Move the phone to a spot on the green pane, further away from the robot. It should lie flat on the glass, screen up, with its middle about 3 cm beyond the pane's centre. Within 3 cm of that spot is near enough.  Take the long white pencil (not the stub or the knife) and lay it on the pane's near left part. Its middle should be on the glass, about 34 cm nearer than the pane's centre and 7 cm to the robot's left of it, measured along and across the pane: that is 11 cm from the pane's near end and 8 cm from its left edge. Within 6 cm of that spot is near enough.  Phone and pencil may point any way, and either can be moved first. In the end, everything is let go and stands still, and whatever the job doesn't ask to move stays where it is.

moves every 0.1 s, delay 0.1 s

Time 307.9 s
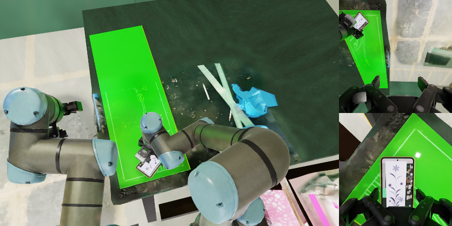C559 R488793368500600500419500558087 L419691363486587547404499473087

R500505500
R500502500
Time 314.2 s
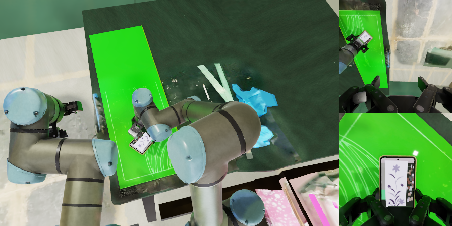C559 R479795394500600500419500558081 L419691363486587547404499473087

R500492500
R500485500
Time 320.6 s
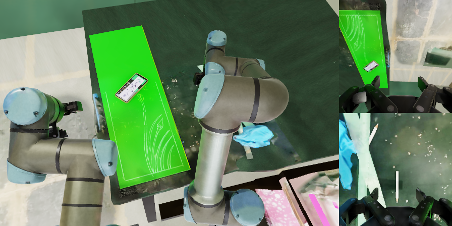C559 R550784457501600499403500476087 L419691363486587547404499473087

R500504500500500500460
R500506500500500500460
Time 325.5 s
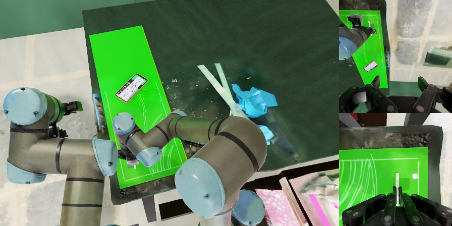C559 R466791366501600500403500476006 L419691363486587547404499473087

R501503499
hold
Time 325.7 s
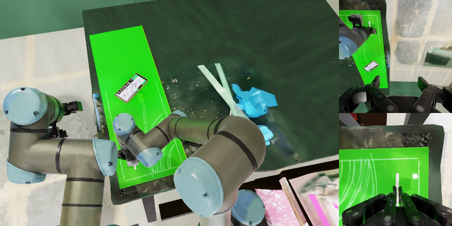C559 R466792366501600500403500476006 L419691363486587547404499473087

hold
R500500500500500500540
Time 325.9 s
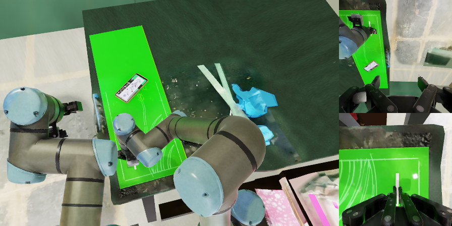C559 R466792366501600500403500476006 L419691363486587547404499473087

R500500500500500500540
R500499500500500500540
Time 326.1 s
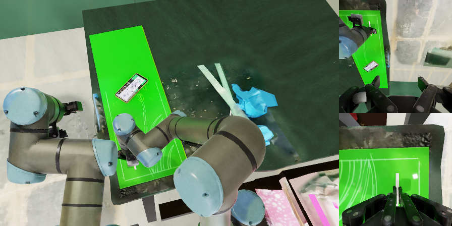C559 R466792366501600500403500476006 L419691363486587547404499473087

R500498500500500500540
R500488500500500500540
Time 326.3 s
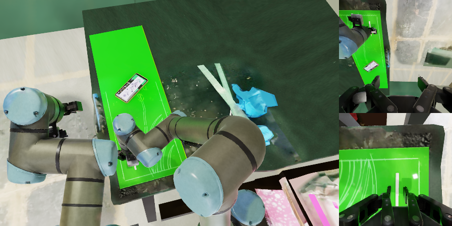C559 R466792366501600500403501476038 L419691363486587547404499473087

R500478500500500500540
R499462501500500501531
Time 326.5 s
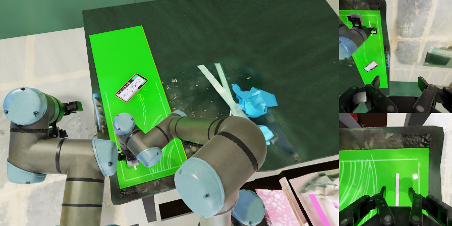C559 R466792366501600499403501476057 L419691363486587547404499473087

R499453501500500501519
R499450501500500501506
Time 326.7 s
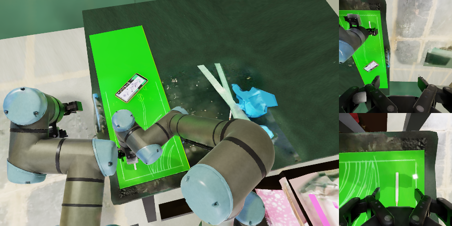C559 R466784366501600499403500476085 L419691363486587547404499473087

R500455501
R500473501
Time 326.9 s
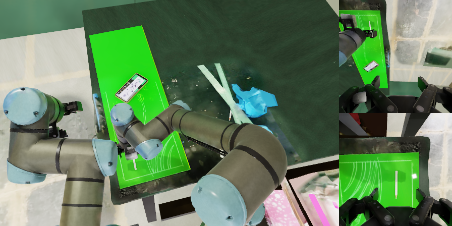C559 R466777366500600499403500477087 L419691363486587547404499473087

R500488501
hold
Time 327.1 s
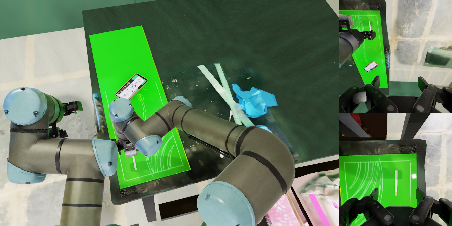C559 R466770366500600499403500477087 L419691363486587547404499473087

hold
hold
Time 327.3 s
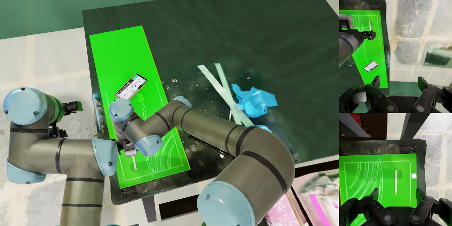C559 R466770366500600499403500477087 L419691363486587547404499473087

hold
hold
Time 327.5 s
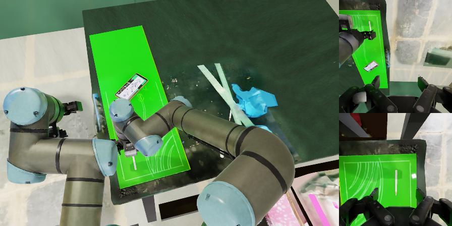C559 R466770366500600499403500477087 L419691363486587547404499473087

hold
hold
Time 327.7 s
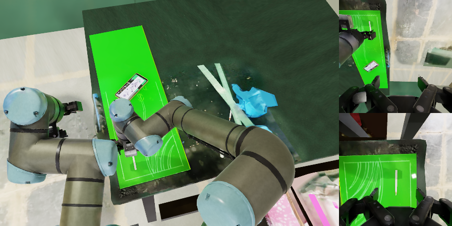C559 R466770366500600499403500476087 L419691363486587547404499473087

hold
hold
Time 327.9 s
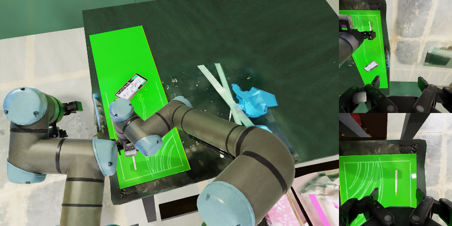C559 R466770366500600499403500476087 L419691363486587547404499473087

hold
hold
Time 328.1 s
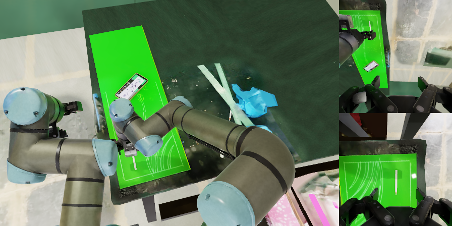C559 R466770366500600499403500476087 L419691363486587547404499473087

hold
hold
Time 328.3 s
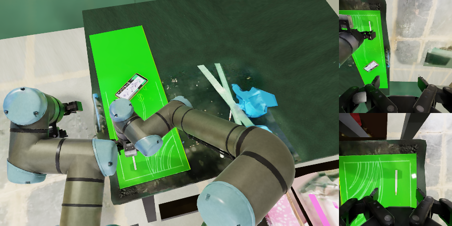C559 R466770366500600499403500476087 L419691363486587547404499473087

done
